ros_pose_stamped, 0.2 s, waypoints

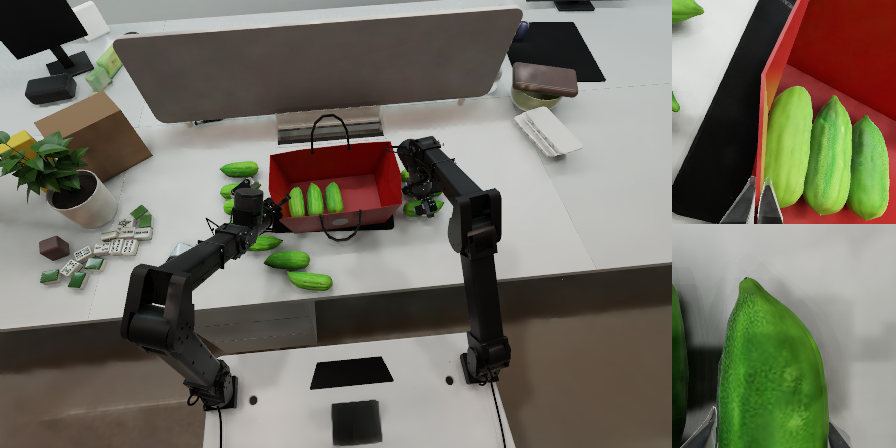R 451 -260 37, -3 -22 -97, -100 -4 4, 51. L 443 165 109, 72 -24 -65, 20 -83 53, 3. Camera -99 29 918, 50 -3 -86, -9 -100 -2
right_pose: {position: {x: 0.4505, y: -0.2597, z: 0.0365}, orientation: {x: 0.719, y: -0.686, z: 0.067, w: 0.091}}
right_gripper: {position: 0.0508}
left_pose: {position: {x: 0.4426, y: 0.1647, z: 0.1090}, orientation: {x: 0.885, y: 0.201, z: 0.361, w: 0.216}}
left_gripper: {position: 0.0026}

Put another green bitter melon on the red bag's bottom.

right_pose: {position: {x: 0.4521, y: -0.2723, z: 0.0858}, orientation: {x: 0.763, y: -0.639, z: 0.073, w: 0.061}}
right_gripper: {position: 0.0099}
left_pose: {position: {x: 0.4424, y: 0.1643, z: 0.1089}, orientation: {x: 0.886, y: 0.201, z: 0.358, w: 0.217}}
left_gripper: {position: 0.0000}
